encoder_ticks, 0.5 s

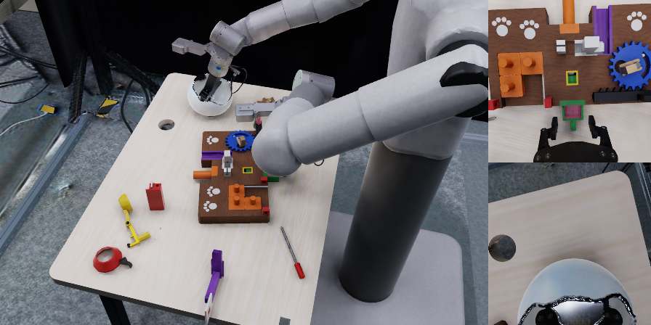R joints 46 19 -58 -41 91 39 -38, 562 -266 27, 33 -9 -94, -25 -97 0, 11. L joints -57 8 107 -91 -135 -23 77, 295 -25 58, 27 7 -96, 25 -97 0, 53. Camera 167 853 984, 17 -67 -72, -97 -24 0
2575,2260,1393,1578,3085,2491,1615,11,1400,2139,3264,1011,512,1790,2919,53

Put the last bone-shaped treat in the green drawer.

2577,2259,1392,1584,3084,2491,1618,1,1400,2139,3264,1011,512,1790,2919,53
